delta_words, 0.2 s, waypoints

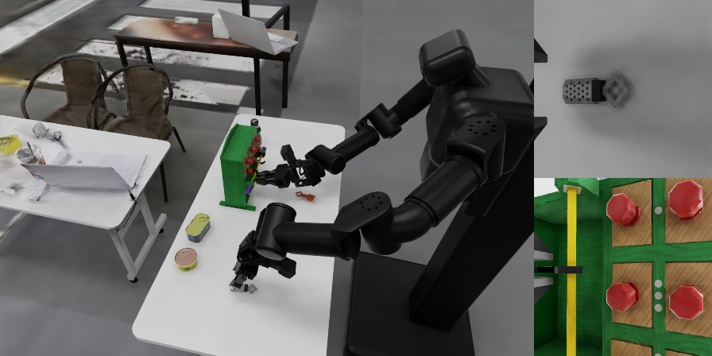R -25 942 991, -92 34 21, 22 0 98, 16. L -93 978 581, -42 91 6, -14 1 -99, 48. Camera 1042, 0 69 73, 100 0 0

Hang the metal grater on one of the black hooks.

R right 20 up 10 near 5 tipaway 0 close 1 L down 36 near 2 tipaway 0 open 1
